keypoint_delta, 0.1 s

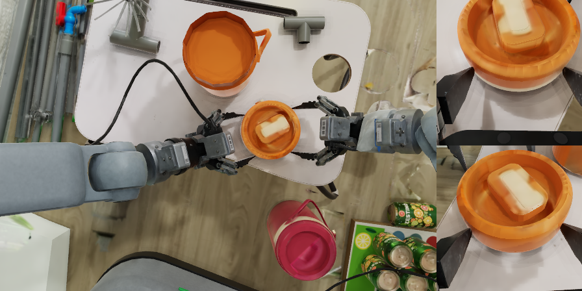R 114 823 -5, -75 66 1, 1 0 100, 89. L 22 829 -16, 74 64 19, 26 -2 -96, 87. Camera 1114, -5 100 -4, 100 5 0

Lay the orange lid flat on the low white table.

R497508502499499505497498493 L504506499499499503503498495
